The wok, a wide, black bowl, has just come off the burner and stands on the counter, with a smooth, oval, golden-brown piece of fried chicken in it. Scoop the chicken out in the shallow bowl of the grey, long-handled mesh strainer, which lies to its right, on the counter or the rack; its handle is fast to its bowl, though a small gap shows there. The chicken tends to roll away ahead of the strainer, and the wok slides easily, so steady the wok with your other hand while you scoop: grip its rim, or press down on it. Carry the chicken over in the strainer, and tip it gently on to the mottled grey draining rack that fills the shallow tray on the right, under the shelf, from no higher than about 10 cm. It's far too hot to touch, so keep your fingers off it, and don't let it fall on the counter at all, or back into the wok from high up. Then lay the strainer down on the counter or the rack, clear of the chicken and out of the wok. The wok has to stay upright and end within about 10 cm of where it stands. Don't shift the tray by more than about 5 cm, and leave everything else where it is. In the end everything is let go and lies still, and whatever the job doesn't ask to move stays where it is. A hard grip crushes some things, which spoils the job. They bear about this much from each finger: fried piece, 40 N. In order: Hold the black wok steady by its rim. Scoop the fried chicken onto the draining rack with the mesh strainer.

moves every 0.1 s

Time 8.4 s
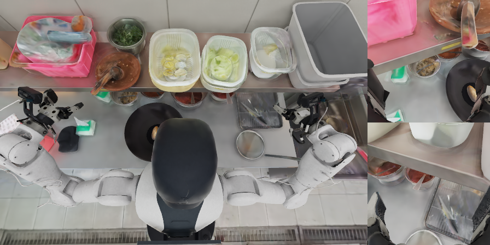C571 R610662332466528590593497537121e624711233 L384656328536525590593497463120e372708233

R501515502504500494460 L498514494495500500460
R502530503508500488460 L496527488490500499460
R500528502505499491460 L497522490493500499460
R500526500505499491478 L497522490493500499472e503501483
R503531499508499487490 L496529486490500499484e503499478
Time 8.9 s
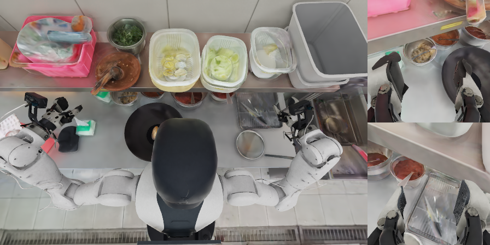C571 R611672333470523592591478536068e619720229 L383665324537535586593491463066e374710230

R501525499505499492500 L495524490491499500494
R501524498505499492500 L497524490491499500500
R503529496508499486500 L497530487489500499500
R502523497505499492500 L497523490492500499500
R502521494505498491500 L497524491491499499500
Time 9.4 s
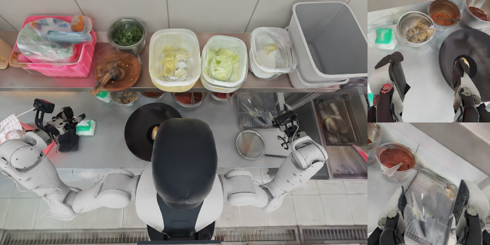C571 R613686332472519594584457534067e608732226 L382679318537548579593484466061e375708220

R505527490508498485500 L499531489489500499500
R504519494505500492500 L500522493492500500500
R504523489502499491500 L502521494492500500500
R506525484506497485500e495472439 L504527493489500499500
R505527486502498488500e497473449 L503519495492500499500
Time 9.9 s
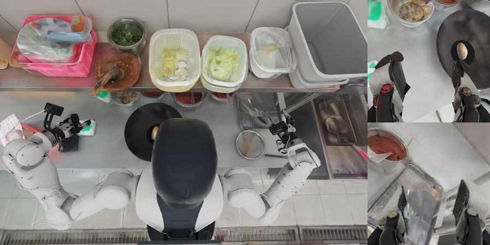C571 R615695327473512596571435528067e601732211 L382692314538561569592476470061e376704213

R506531480502496486500e491477456 L504519496492500499500
R510532477503497484500 L507526496489500499500
R509521485501499491500 L506519497492500500500
R508515484502498491500e494486479 L508518499492500500500
R510518477504496485500e495474469 L511524499489500499500
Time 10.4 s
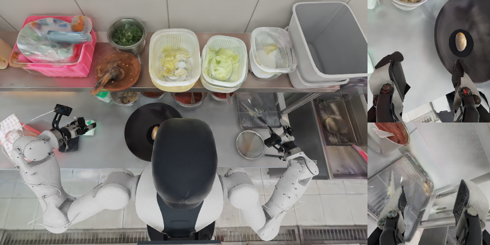C571 R619705318470512595550417526067e596726197 L385702313539570559592470475061e375701211

R510520482500498491500 L508518499492501500500
R510517481500498491500 L509517501492501500500
R511516475504496485500e496475478 L514521502489500499500
R511515480501499490500e497477482 L511516501492500500500e495487502
R511516479499498491500 L511516502492501500500e495486503
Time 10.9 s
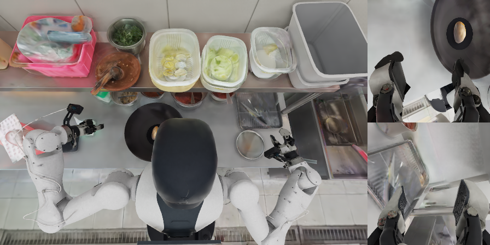C571 R623713308468514594531408525067e594716188 L390711314540578548592466479061e373696213

R512514474502496486500 L514521503489500499500
R512513479501498490500 L511517502492500499500
R512511479501498490500 L510517501492500500500
R514513473502496486500 L513521502490500500500
R513512478501498490500e500485492 L511516502492501500500
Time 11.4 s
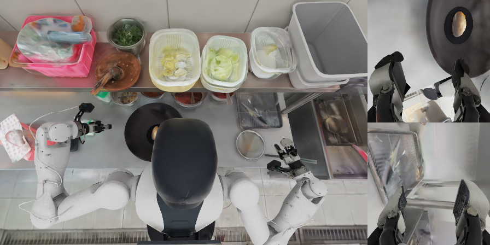C571 R629719296465518592507403521067e593711184 L397720315541584535591462485061e369690218

R514511479501498490500e501483492 L511517502492501499500
R515514473500496486500 L513520503490500499500
R514512478500498489500 L511517501491500499500
R514510479501498490500 L510516502492500499500
R517513474501496487500e506479496 L512520503490500499500
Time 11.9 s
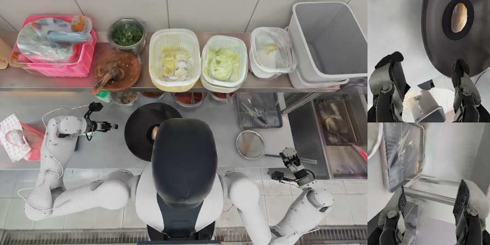C571 R635724285463522590484403518067e593707182 L403729316543588521590458492061e367684225

R517511478501498489500e508474495 L511517502491500500500
R516515478499497490500 L510517502492500500500
R518516476500496488500 L512519502491500499500
R519514479500498489500e508487501 L510518501491500499500
R520514482500498489500e512484503 L510518502491500500500
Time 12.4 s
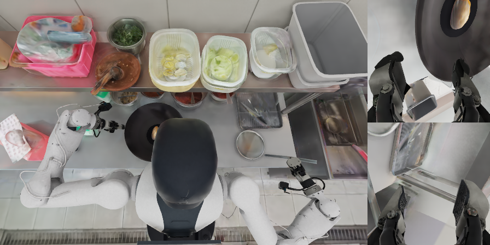C571 R644731274464529589462408514067e597699182 L408737318544589508590456498061e365679235

R522520480498497488500 L512520502490500500500
R520518484499497490500 L511518501491500500500
R521517488500498491500e515492509 L504510500496500500500
R521518489500498491500e517490510 L500503500
R519519488498498492500
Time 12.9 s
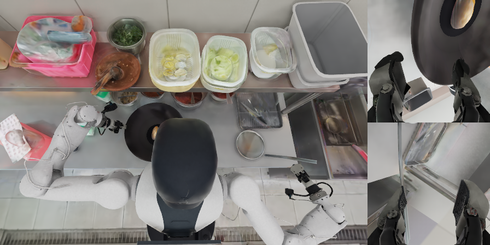C571 R654740266465536586445418512067e604696186 L412742318545590500589455502061e365675242

R512511493499499495500
R510509498499499497500
R510511500499499497500
R509510501499499497500
R507508500499499497500e508497507
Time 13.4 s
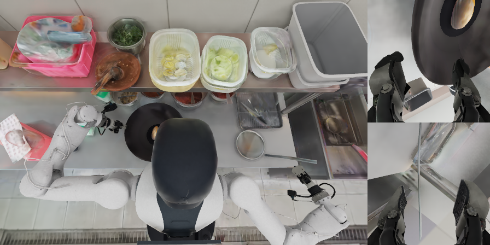C571 R659745265466540585439422512067e607698190 L412742318545589500589455502061e365675242

R506507500e507496506
R505506499499499499500
R505505500
R504504501500500499500
R504504501
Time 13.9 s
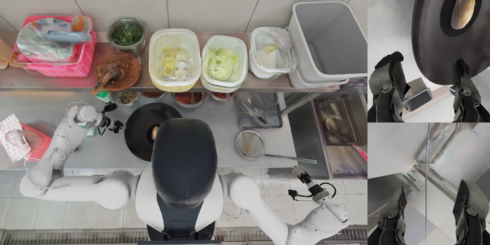C571 R662747265466541584437423512067e610697192 L412743318545589500589455502061e365675242

R504504500500500498500
R503503500
R501502500
hold
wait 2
R504500509 L505509500
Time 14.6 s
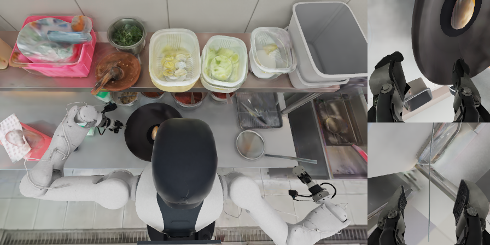C571 R663748266467542584436424512067e611698193 L412743318545590500589455502061e365675243

R507500518 L510518501
R507500521 L512520498
R506500516 L510516498
R505500512500501501500 L509513498
R503500507 L506507498
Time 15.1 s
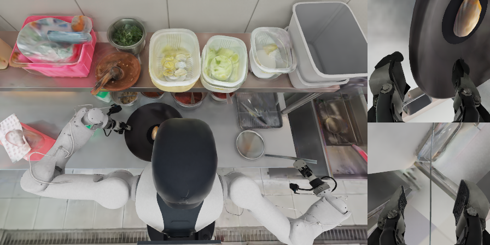C571 R666748274467541585436424512067e614698197 L416751319544590500590456503061e366674246

R502501505 L505506498
R502500505 L505506500
R502500506 L505506499
R502500505 L505505499
R502500504 L505505499
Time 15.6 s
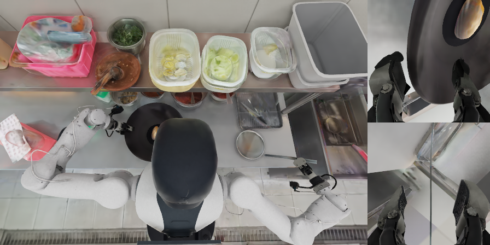C571 R666748276467541585436424512067e615698199 L417754319544590500590456503061e366674247

R502500504 L504505499
R502500504 L504505499
R501500504 L504504499
L503502499
L502500499
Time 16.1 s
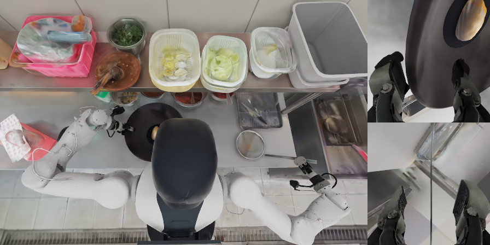C571 R667748278467541585436424512067e616698200 L418756318544590500590456502061e366674248

L502499499
L502499499
hold
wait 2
R500500500501500500460 L500500500500500500460
R500500500501500500460 L500500501500500500460
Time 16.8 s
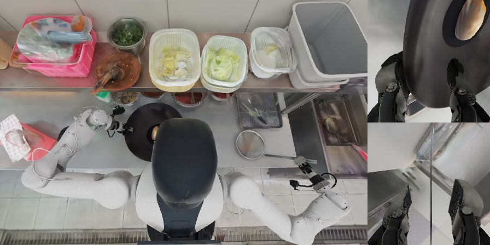C571 R667748278467541585437424512044e616698200 L419756318545590500590455502038e366674248

R501500499500500500460 L500500501500500500460
R501500499500500500466 L500500500500500500471
R501500499500500500478 L500500500500500500484
R500500499500500500494 L500500500500500500488
L500500500500500500488
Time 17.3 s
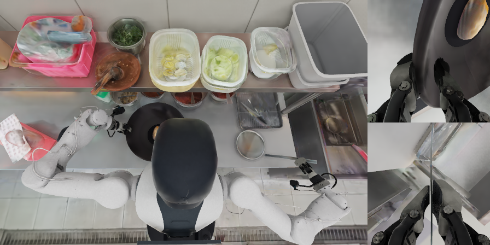C571 R667748278467541585437423512003e616698200 L419756318545589500589455502013e366674248

L500500500500500500488
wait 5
R491482505500499500498
R482464511500497500498
R477465518501495500498
R475475521502493500498
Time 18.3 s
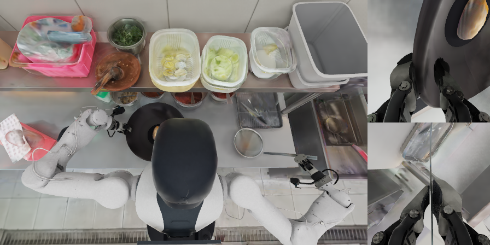C571 R660738282462541583436424509003e614694196 L419756318545589500589455502013e366674248

R475481521501493500498
R476482522501494500498
R475483522501494500498e499503500
R474483523501493500498e500505502
R484486516502495500498
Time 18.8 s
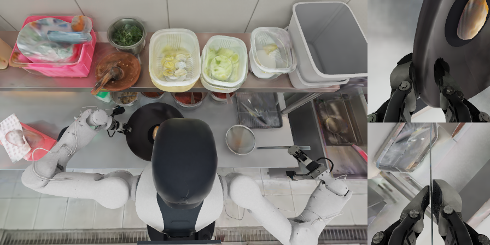C571 R648730292453541578435424501003e614693195 L419756318545589500589455502013e366674248

R483488517502495500498
R478487521502495501498
R472484525502493500498
R481489516501495500498
R481488515501495500498e502510505
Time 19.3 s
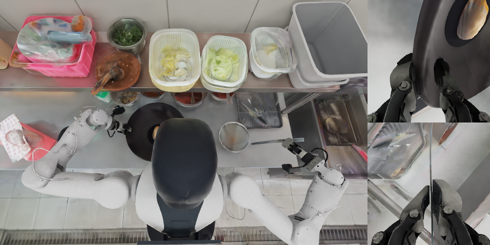C571 R638726300446541574435424495003e615693197 L419756318545589500589455502013e366674248

R476486518500495500498e502512506
R471481523502494499498
R481487516502496499498
R480488513502496499498
R474485515501496499498
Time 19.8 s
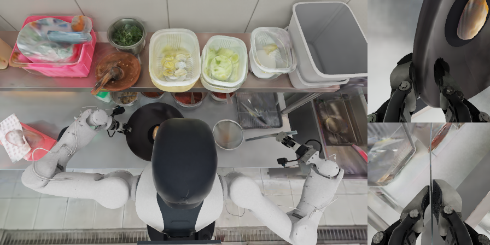C571 R626720308442542570434425489003e616696199 L419756318545589500589455502013e366674248

R468483518501494498498e503509507
R479489512501496499498e502512506
R478486511502497499498
R472485512501497498498
R467482513501495497498
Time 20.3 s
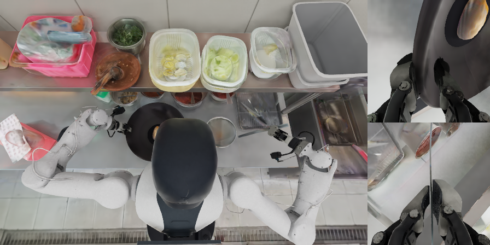C571 R613714314439544566432428485003e617698201 L419756318545589500589455502013e366674248

R478488509501497498498
R478489508501498497498e500514507
R472487509500497497498e501517509
R465480511503496497498
R476487508502497498498
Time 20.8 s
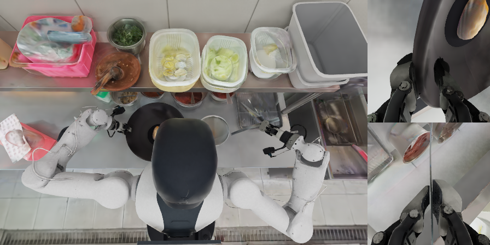C571 R601709318439547563429432481003e618701205 L419756318545589500589455502013e366674248

R476487507501497498498
R471485509500497497498e505513516
R466483510501496496498e506515521
R476485508503497498498
R476487507502497497498
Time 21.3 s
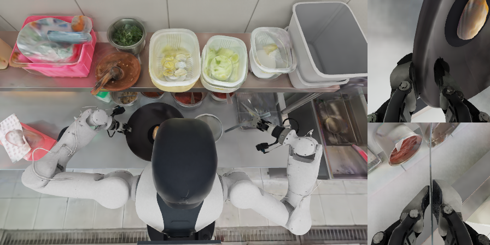C571 R588703321439550561426436478003e620704211 L419756318545589500589455502013e366674248

R471486509500497497498
R465483510501496496498e510502527
R477487507501497497498e506509522
R475486506502497497498
R470486508501497496498
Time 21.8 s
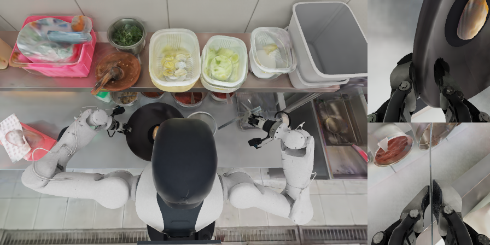C571 R575697326440554558423441475003e624703221 L419756318545589500589455502013e366674248

R464486508501496495498
R476490505501497497498e506497521
R476492504501497497498e505497522
R469490507502497496498
R463490507502496494498
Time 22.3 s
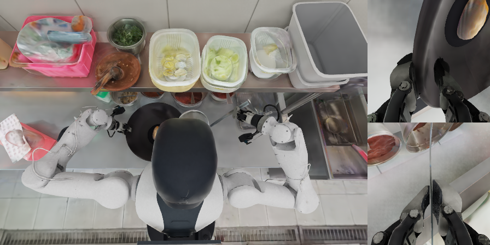C571 R560693329442558557420448471003e628697232 L419756318545589500589455502013e366674248

R476494503501497496498
R476495502501497495498
R469495505501497494498
R462495504501496492498
R476497502501497495498
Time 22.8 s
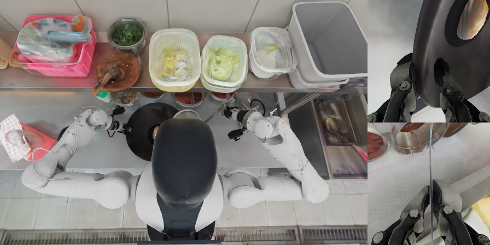C571 R546691331445563555416457466003e630683244 L419756318545589500589455502013e366674248

R476499502501497495498
R469499504501497493498
R463500502501496491498
R475500501501497494498
R475500501502497494498e489465516
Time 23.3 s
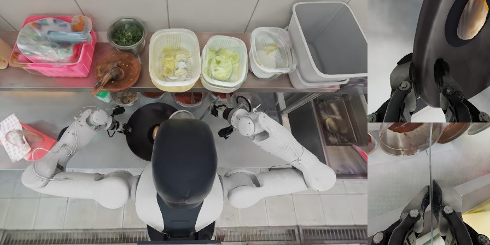C571 R532691333449567554414467461003e627668256 L419756318545589500589455502013e366674248

R469500503502498492498e483454522
R469500504502497490498
R477499504502498494498
R481499503501499496498
R481499502501498495498
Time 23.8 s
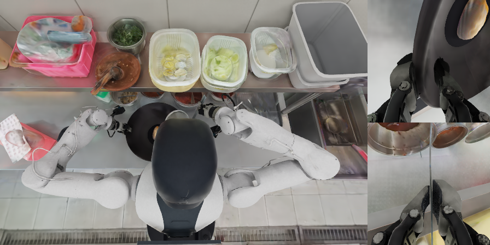C571 R519691334456572554413479456003e619652265 L419756318545589500589455502013e366674248

R482499503501498496498e481472508
R485499503501499497498e483475504
R491498503501500497498
R492498502501500498498
R493498502501500498498
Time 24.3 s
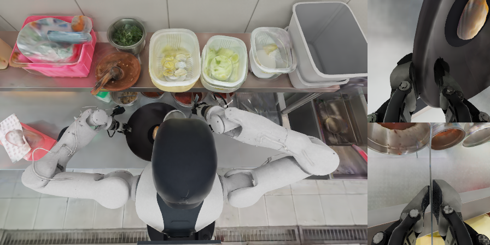C571 R513691335458573554413484454003e612643269 L419756318545589500589455502013e366674248

R494499501e490487499
R494499501e490486498
R495498502501500498498
R495498502
R496498502
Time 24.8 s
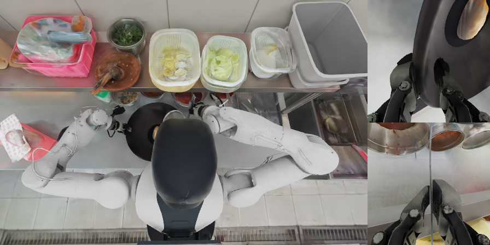C571 R510691335460574554413486453003e608638269 L419756318545589500589455502013e366674248

R498497501
R499498501e497495497
Re497495497
R500498502
R500498501
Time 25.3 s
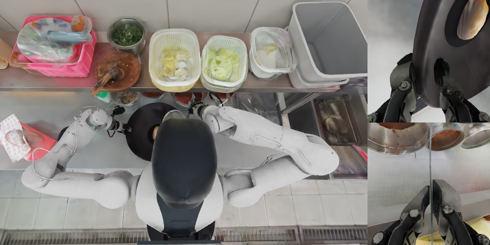C571 R510691335460574554413486454003e607637268 L419756318545589500589455502013e366674248

hold
hold
hold
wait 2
R492504501500500498498
R485509501501500497498
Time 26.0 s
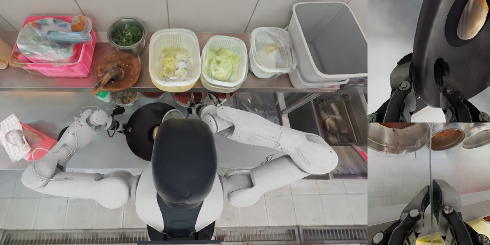C571 R508692335461574555412488454003e605636269 L419756318545589500589455502013e366674248

R488516499
R495522498e491495504
R498523497498499501498e495496502
R499521498498500501498
R499523498498500505498
